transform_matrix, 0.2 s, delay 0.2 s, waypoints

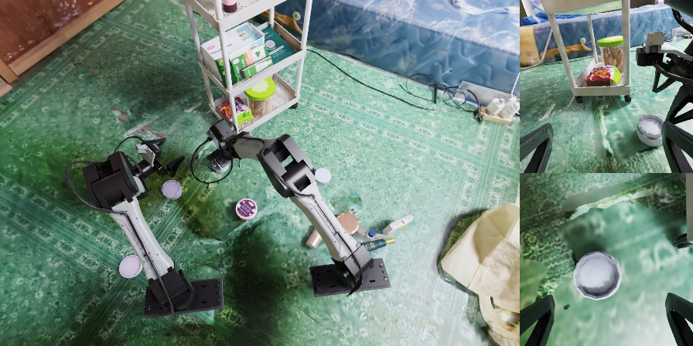R 496 103 97, 40 28 -87, 56 -83 -1, 98. L 493 280 181, 65 -75 -10, -76 -64 -12, 97. Camera -114 14 1070, 47 -3 -88, -11 -99 -2
right matrix: 0.729 0.556 0.399 0.496 0.481 -0.831 0.278 0.103 0.486 -0.011 -0.874 0.097; gripper: 0.098
left matrix: -0.027 -0.756 0.654 0.493 -0.152 -0.644 -0.750 0.280 0.988 -0.119 -0.097 0.181; gripper: 0.097

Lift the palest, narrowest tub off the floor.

right matrix: 0.721 0.557 0.412 0.497 0.473 -0.830 0.295 0.114 0.507 -0.018 -0.862 0.096
left matrix: -0.020 -0.755 0.656 0.493 -0.149 -0.646 -0.748 0.279 0.989 -0.113 -0.100 0.181; gripper: 0.098
